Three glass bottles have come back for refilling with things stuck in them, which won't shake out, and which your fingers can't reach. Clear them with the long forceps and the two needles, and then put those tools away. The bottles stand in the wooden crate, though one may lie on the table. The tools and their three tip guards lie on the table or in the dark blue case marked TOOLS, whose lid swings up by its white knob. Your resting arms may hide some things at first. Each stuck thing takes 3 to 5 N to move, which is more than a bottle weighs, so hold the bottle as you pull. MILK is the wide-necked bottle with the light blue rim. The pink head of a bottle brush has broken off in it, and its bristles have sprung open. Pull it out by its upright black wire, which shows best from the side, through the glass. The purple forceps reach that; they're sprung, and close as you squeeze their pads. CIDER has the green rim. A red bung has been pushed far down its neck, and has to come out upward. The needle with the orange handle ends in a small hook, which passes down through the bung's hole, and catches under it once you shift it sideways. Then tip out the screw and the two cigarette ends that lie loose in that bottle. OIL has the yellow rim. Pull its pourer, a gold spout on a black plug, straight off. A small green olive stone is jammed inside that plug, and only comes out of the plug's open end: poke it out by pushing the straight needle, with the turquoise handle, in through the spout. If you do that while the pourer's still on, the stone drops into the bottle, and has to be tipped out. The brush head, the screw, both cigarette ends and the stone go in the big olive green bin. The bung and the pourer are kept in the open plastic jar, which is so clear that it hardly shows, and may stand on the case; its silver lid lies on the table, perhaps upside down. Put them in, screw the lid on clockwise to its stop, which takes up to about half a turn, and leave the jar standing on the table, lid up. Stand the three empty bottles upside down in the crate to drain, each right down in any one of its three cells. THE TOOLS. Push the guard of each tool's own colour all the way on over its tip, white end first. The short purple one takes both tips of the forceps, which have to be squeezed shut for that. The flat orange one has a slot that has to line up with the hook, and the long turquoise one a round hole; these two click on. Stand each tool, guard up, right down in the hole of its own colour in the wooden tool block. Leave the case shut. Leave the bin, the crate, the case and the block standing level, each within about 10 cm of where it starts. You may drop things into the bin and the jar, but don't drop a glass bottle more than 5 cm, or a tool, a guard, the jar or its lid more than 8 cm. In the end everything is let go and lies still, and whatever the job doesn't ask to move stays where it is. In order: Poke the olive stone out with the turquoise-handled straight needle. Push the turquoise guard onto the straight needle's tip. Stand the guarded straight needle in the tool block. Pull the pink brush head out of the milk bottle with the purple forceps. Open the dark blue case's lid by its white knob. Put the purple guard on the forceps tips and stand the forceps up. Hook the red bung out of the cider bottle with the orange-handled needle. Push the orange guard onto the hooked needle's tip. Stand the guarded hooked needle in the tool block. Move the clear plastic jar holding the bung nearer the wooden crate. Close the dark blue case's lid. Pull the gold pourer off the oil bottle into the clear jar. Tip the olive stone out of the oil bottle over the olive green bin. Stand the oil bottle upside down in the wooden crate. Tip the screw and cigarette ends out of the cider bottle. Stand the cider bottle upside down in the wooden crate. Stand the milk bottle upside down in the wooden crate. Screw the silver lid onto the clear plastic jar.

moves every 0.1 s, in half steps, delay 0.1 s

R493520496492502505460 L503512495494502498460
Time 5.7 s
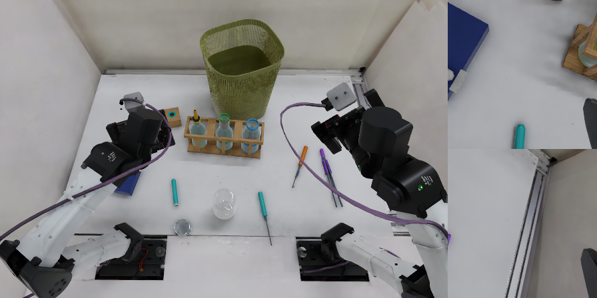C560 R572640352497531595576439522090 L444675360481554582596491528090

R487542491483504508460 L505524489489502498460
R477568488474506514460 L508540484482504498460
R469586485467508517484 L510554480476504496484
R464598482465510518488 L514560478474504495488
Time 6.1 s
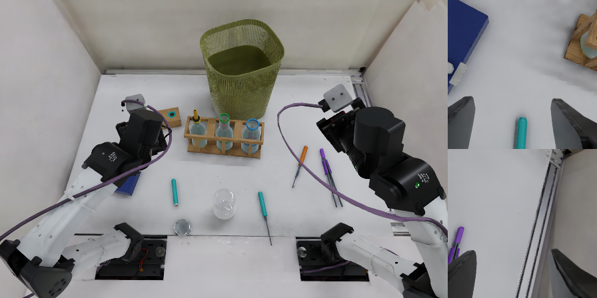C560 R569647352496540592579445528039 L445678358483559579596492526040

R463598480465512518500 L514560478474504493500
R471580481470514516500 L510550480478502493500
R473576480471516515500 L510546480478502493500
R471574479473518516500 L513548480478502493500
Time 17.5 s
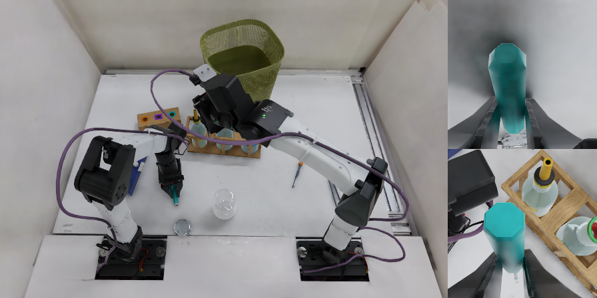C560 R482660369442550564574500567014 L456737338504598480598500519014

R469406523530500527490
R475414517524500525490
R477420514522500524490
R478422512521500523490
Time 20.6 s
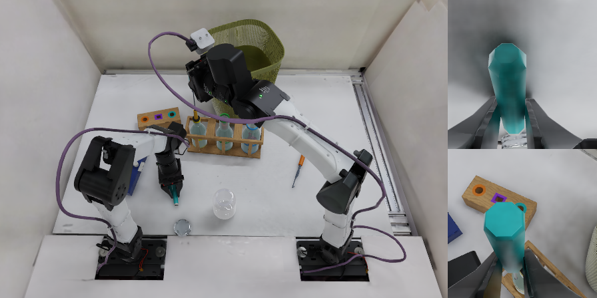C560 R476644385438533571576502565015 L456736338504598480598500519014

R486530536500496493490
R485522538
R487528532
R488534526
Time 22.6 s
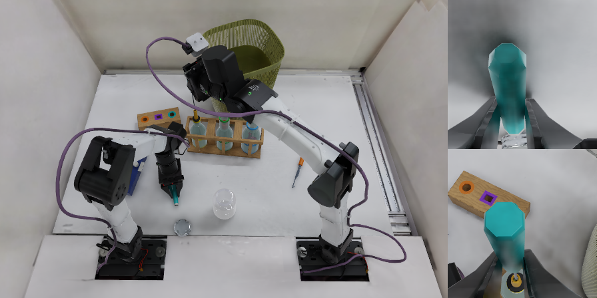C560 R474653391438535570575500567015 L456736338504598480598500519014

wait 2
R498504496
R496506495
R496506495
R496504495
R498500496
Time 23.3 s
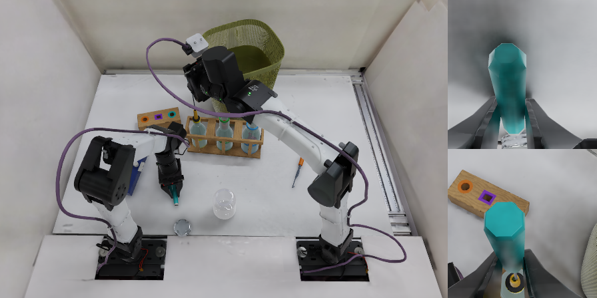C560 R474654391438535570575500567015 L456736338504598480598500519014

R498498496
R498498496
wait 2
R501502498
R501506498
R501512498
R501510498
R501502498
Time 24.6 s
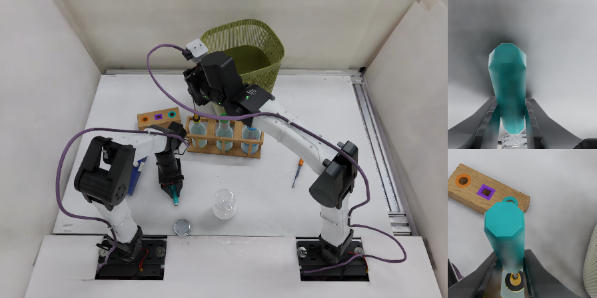C560 R474659391438536570575500567015 L456736338504598480598500519014

R501490498
R501490498
R501490498
R501490498
R501490498
R501490498
R503492499
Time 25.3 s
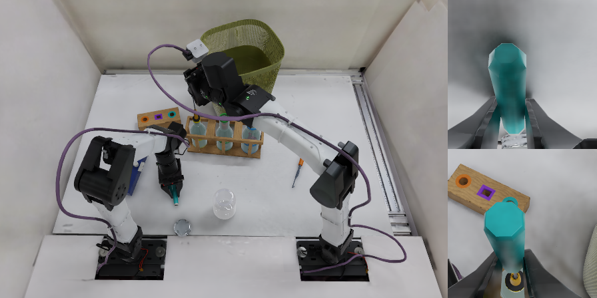C560 R474658391438536570575500567015 L456736338504598480598500519014

R501494498
hold
hold
hold
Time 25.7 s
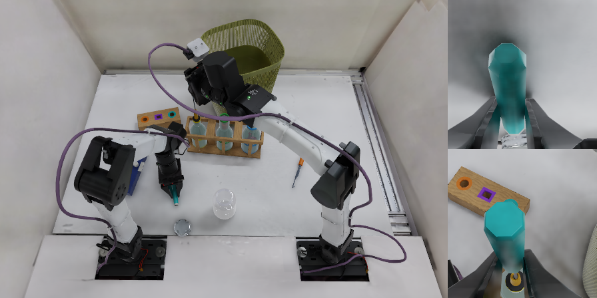C560 R474657391438535570575500567015 L456736338504598480598500519014

hold
R499508502
R499516502
R499528502
R499542502
R499546502
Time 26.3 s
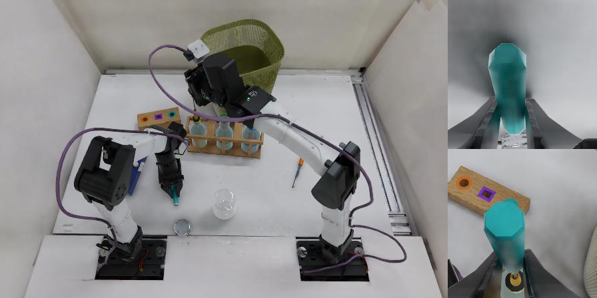C560 R474660391438535570575500567015 L456736338504598480598500519014

R499546502
R498544503
R498538503
R498524503
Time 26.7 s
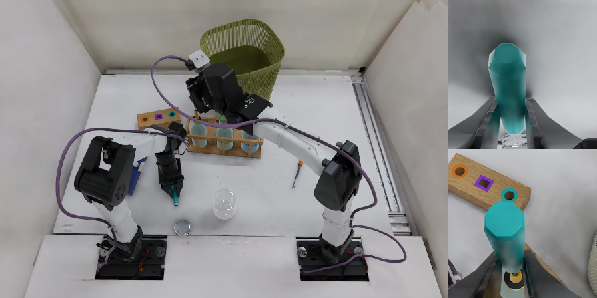C560 R474666391438535570575500566015 L456736338504598480598500519014

R501530503
R499536502
R499542502
R500548500496500495490
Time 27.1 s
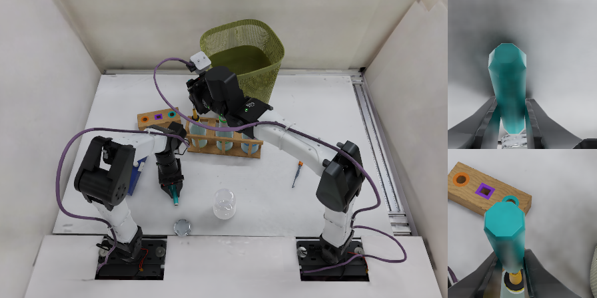C560 R474666391437531571575501566015 L456736338504598480598500519014

R500548500494498494490
R500554500493498493490
R497560501491498492490
R497562501492498490490
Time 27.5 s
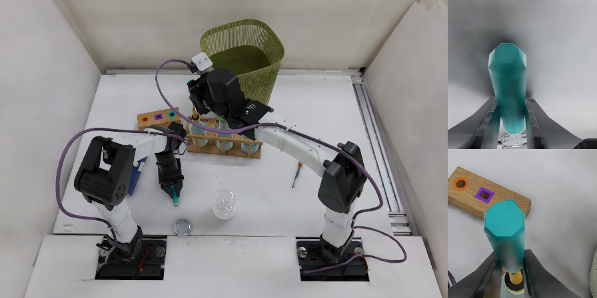C560 R474666391437529572575501566015 L456736338504598480598500519014

R499562502490498489490
R500562500490498489490
R500562500489498488490
R500564500489498488490
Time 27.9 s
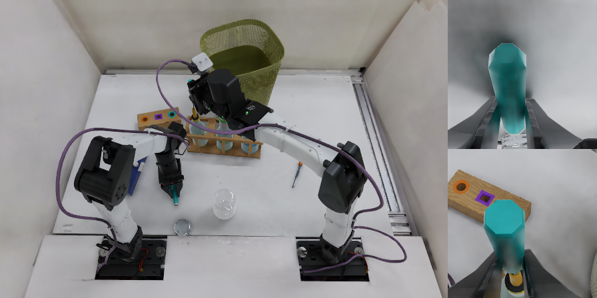C560 R474666391436528572575501566014 L456736338504598480598500519014

R500562500489498488490
R501562498489498488490
R499560497489498488490
R499562497489498488490
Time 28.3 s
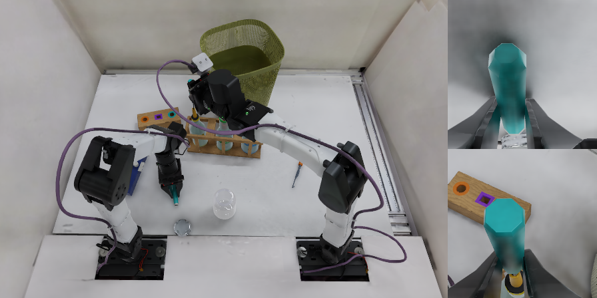C560 R474666392436527572575501566014 L456736338504598480598500519014

R501560496487498487490
R501560496487498487490
R501560496487498487490
R502560497487498487490
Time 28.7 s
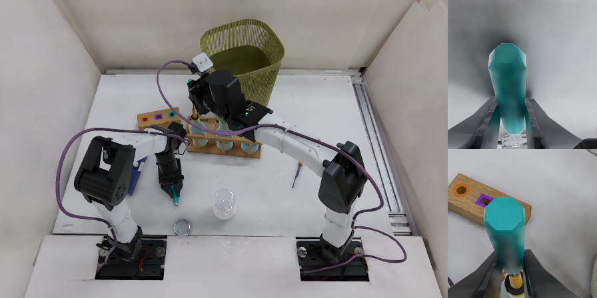C560 R474666392436527572575501566014 L456736338504598480598500519014

R501560496487498487490
R501554496489498488490
R497514498
R501492496
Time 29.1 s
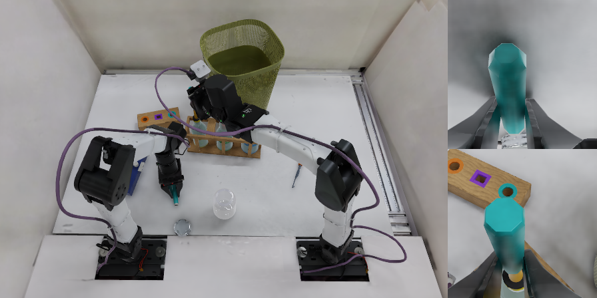C560 R474674392438534570575500566014 L456736338504598480598500519014

R501492498
R501492498
R501492498
R501492498
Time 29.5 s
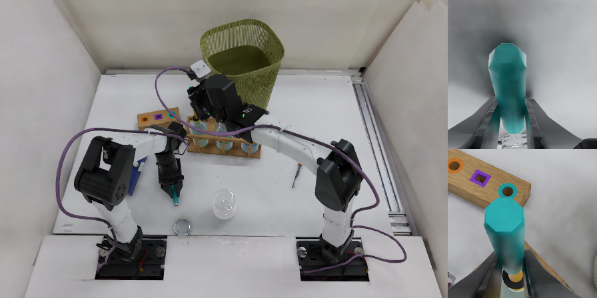C560 R474674391438535570575500566014 L456736338504598480598500519014

R501494498
R501494498
R499494497
R501490498 L499496497
R502488497498500499490 L499492494498500499490
R505478496 L499482494
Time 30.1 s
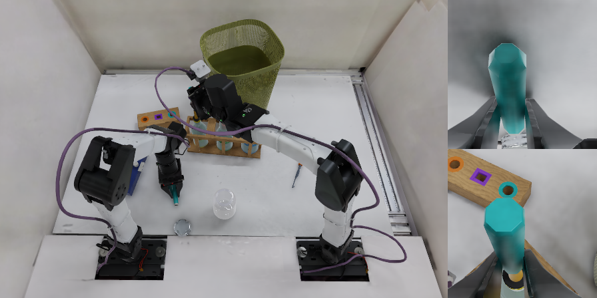C560 R474674391438535570575500567014 L456736338504598480598500519014

R505470496 L498472492496500499490
R504450498498502499490 L498458492
R506430499 L502446494
R504402501502502501490 L502432504502490494490
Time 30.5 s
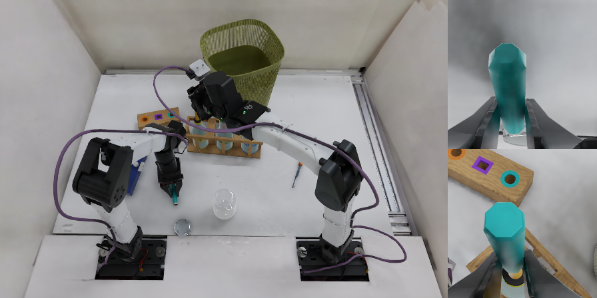C560 R475674389439543567574500567015 L456732338504598480598500519014

R505378503507504504490 L504422517506478487490
R502334508511504512490 L504410531513464480490
R498308511517506518490 L506404542515454474490
R505314518513514539490 L508398553518448469490
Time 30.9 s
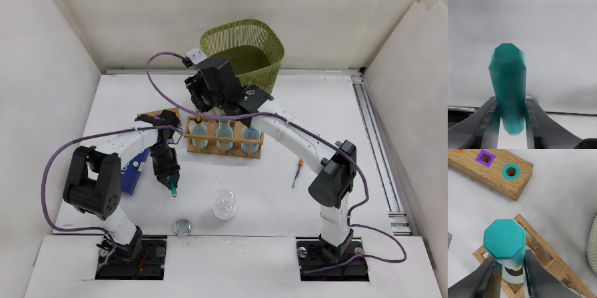C560 R476658389439544566574501568015 L456720344512599490595492531014

R514342523506524554490 L513394561520444465490
R531380525493532569490 L513390568523440460490
R543372530491538587490 L514386574524438459490
R560356532494546601490 L512382577527438458490
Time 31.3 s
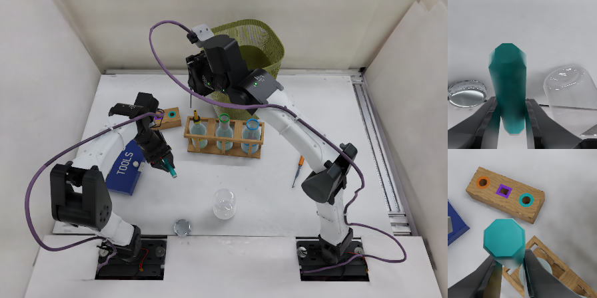C560 R477650390440541568579519558015 L455704353527596508580473554014

R572330525500548614490 L510380583528438456490
R572316518507550621490 L508380586529440455490
R575316517509550625490 L507378593532440454490
R569334519511550622490 L504374596532442454490
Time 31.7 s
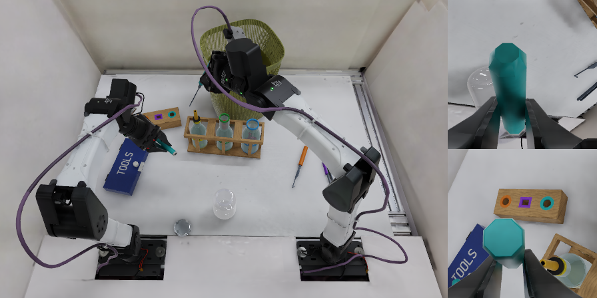C560 R487645391444530577576555534015 L455688364536588530554454570014

R565352521511548619490 L505372599535444454490
R550366518514542611490 L501368601536446452490
R539370513518538605490 L500366603536446452490
R517372511525530583490 L497364600537448450490
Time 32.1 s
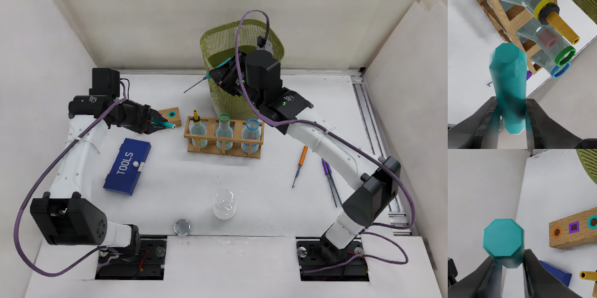C560 R493644393452517586554583514015 L454673375539577551524438575014

R501376506529524562490 L497362600537450450490
R494378501532518547490 L497366593538454453490
R488392497529512536490 L498368587537458455490
R492406502526510529490 L496380576535464461490
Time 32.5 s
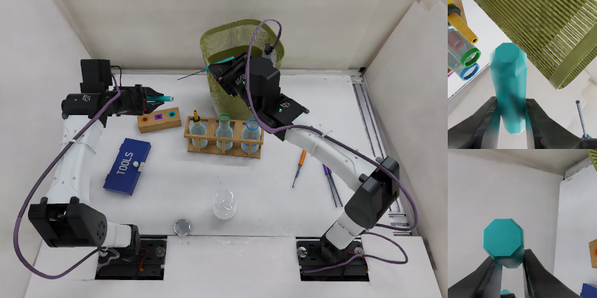C560 R491639394456509589541590512015 L453659386538563568493429570014

R498414506526510526490 L493392569533468467490
R503414507525510524490 L492416552527476477490
R505408503527510525490 L497434538523486486490
R506406502527508525490 L500450526520492491490
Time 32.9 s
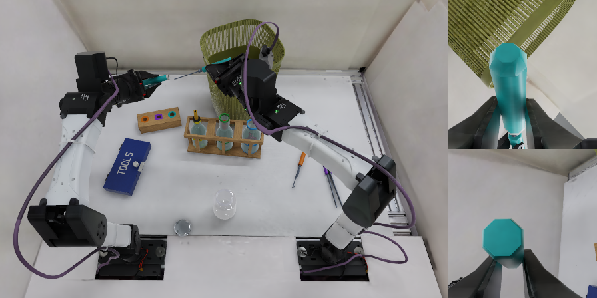C560 R490641394457509590541590511015 L452651392535554577475427563014

R506406502527508525490 L503458521519496496490
R506408502525508524490 L504462519518498498490
R506412502524508522490 L505464518517500499490
R504420501522506521490 L505468515516502501490
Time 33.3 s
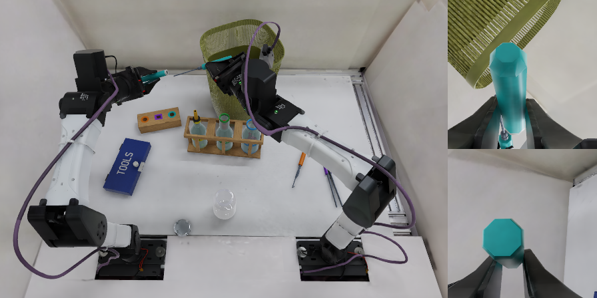C560 R491637394459504591539591513015 L451649394534551579472426561014

R504436501518504516490 L504474512514502500490
R504456501514502511490 L501482510509502501490
R501470498509500508490 L501492506
R501480498507498504490
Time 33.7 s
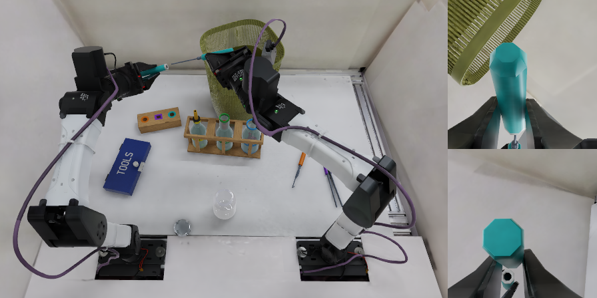C560 R491630395461496592533593518015 L452645395534546582472422556014

R499490497 L502504501
R499496497 L502508501
L502508501
L502508501
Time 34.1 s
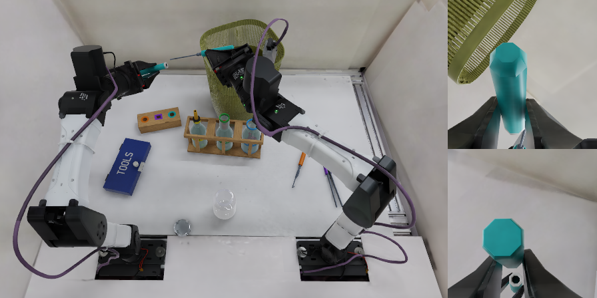C560 R491629395461493592531593520015 L452644395534546582472421555014

L502510501
L502510501
L501508498
L501506498
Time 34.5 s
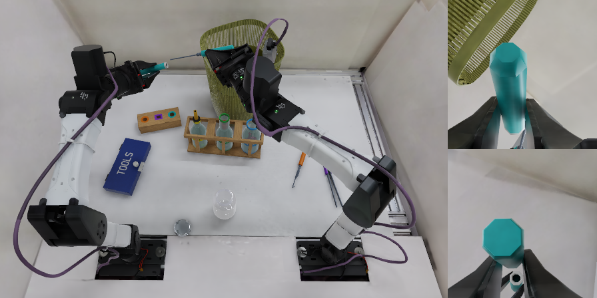C560 R491629395461493592532593520015 L452645396534546582472422556014

L502504497
L502504497
L502504497
L501502498
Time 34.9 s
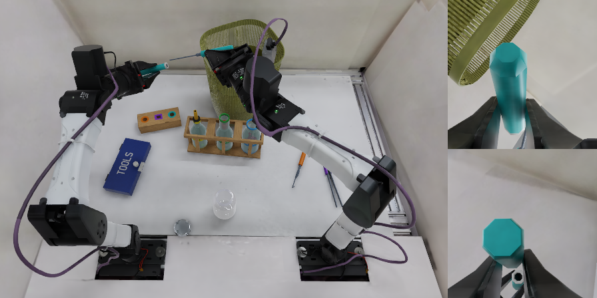C560 R491629395460493591532593521015 L452645396534547581473422556014

R503504499
hold
hold
hold
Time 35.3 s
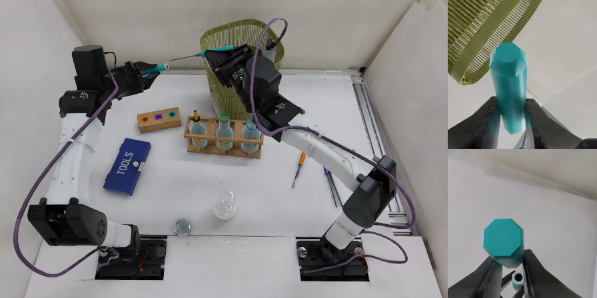C560 R491629395460494591532592520015 L452646395535547581473422557014

hold
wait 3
R502500497
R502504494
R501508491
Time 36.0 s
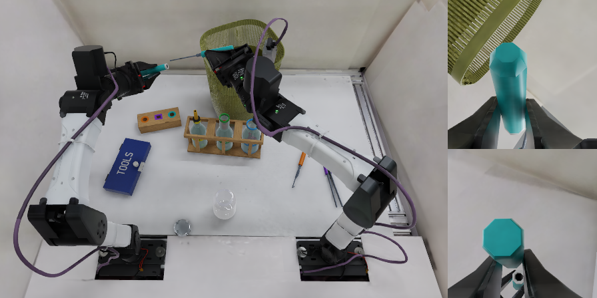C560 R491628394460493591532592521015 L452646395535547581473422557014

R499512490
R497512491
R495510490
R492508490
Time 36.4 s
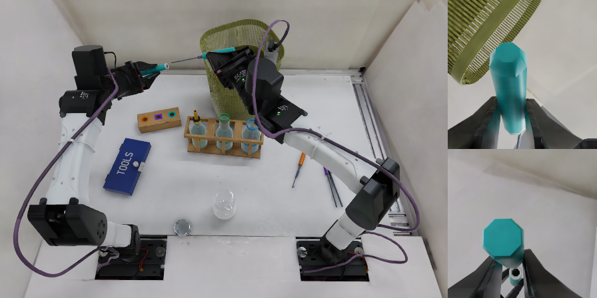C560 R492630393460495591533592520015 L452645395535547581473422557014

R494504491
R494500494
R495498497
R495498497
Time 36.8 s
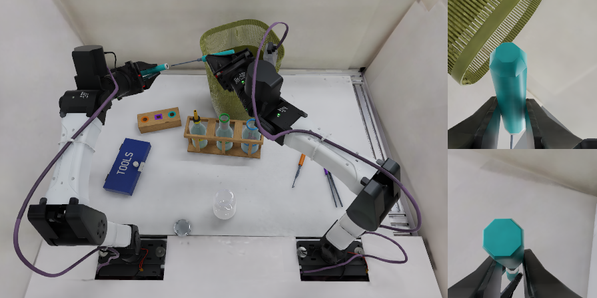C560 R491630392459495591533592520015 L452646395535547581473422557014

R495498497
R495498497
hold
hold
hold
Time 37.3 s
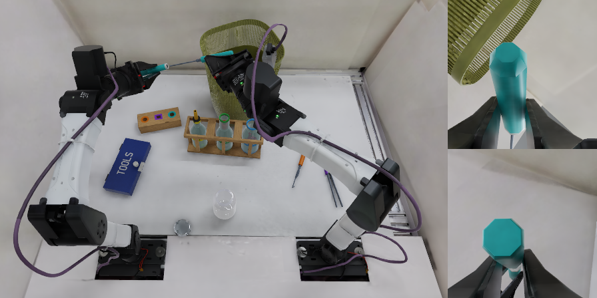C560 R491630392460494591532592520015 L452646395535547581473422557014

hold
hold
R499504502
R499504502
R499504502
R499504502
R499504502
R499504502
R499504502
R499504502
hold
R499504502
R499504502
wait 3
R497504501
R494506501
R490508501
R486510500
R479512499
R477514499
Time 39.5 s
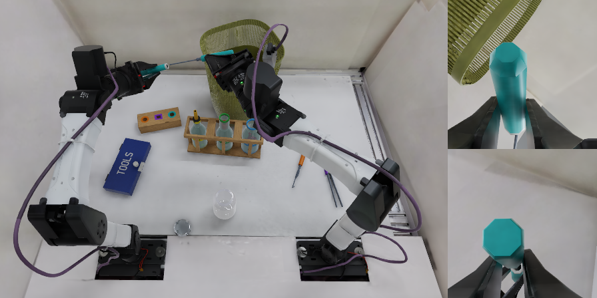C560 R491630392460493591532592521015 L452646395535547581473422557014

R476514501
R479512503
R485506505
R487502501
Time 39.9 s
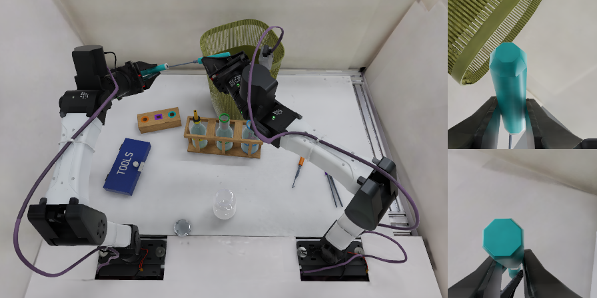C560 R489631391460494591532592520015 L452646395535547581473422557014

R489502502
R489502502
R489502502
R490502501
R493498500
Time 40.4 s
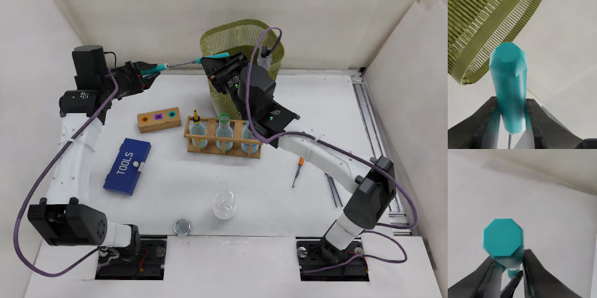C560 R487632392460494591532592520015 L452646395535547581473422557014

R497496501
R500496500
R500496500
R503496499
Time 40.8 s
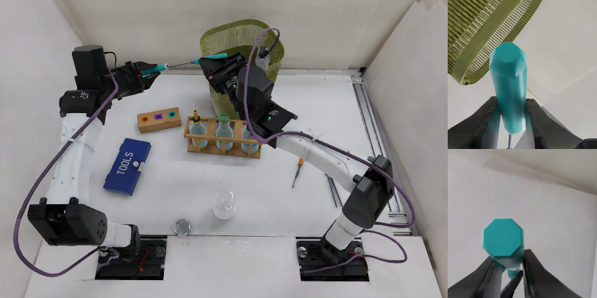C560 R487632392460494591532592521015 L452646395535547581473422557014

R503496499
hold
hold
hold
R493500500
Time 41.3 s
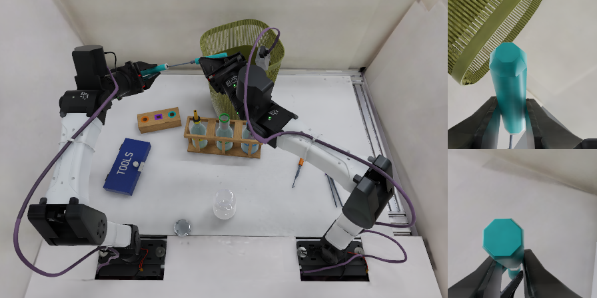C560 R487632392460494591532592520015 L452646395535547581473422557014

R484504499
R465508499
R451520499
R440524501
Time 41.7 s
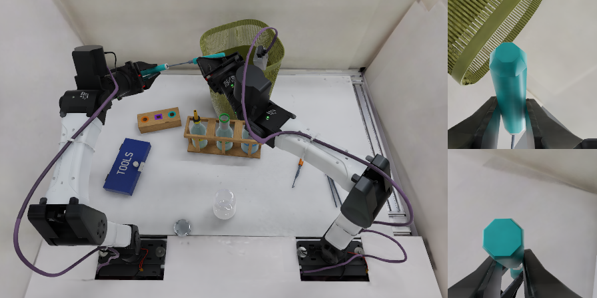C560 R484633392460494591533592520015 L452646395535547581473422557014

R440522501
R439520498
R442520498
R450520496 L504498498
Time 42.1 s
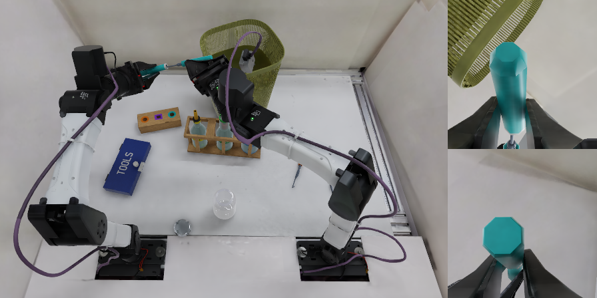C560 R477635393462494592533592519015 L451646396532548582473422556014

R448524492 L508498495
R444526487499492502490 L514498493501506496490
R440528485500490500490 L517498492501508496490
R442530483498490499490 L517498492501508496490
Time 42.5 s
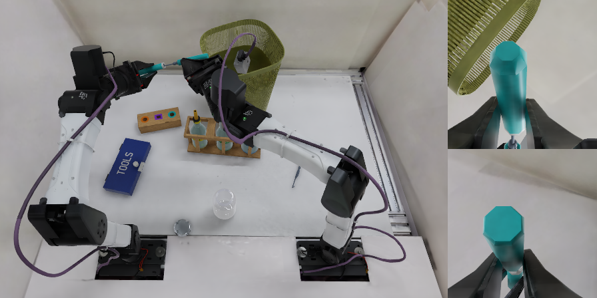C560 R474635394465493593532593519015 L450646396531547582472422556014

R445528481498490499490 L515498491501506496490
R456522483498490499490 L505500496
R459520485498490499490
R453524484498490499490
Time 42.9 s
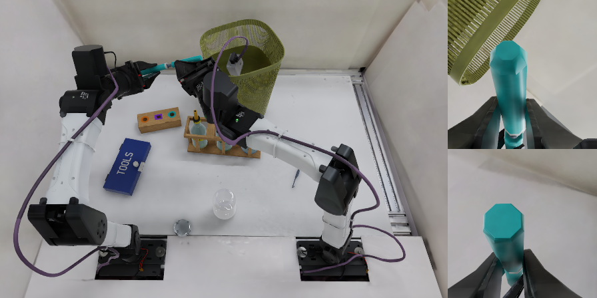C560 R471636394465493593532593519015 L452645396535546582473422556014

R453526484498490499490 L499506497
R454528482498488499490 L501508496
R456528479497486498490 L502508494
R458528477498486496490 L503506492
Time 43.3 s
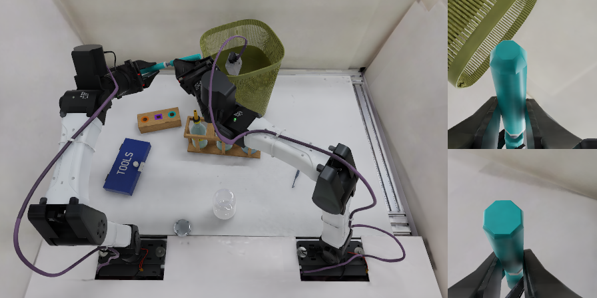C560 R470636395466492594532593519015 L451645396533546582472421555014

R458528477498486496490 L503506492
R459526478498486499490 L503506492
R459524478498486499490 L503504495
R462522478498486499490 L503502495
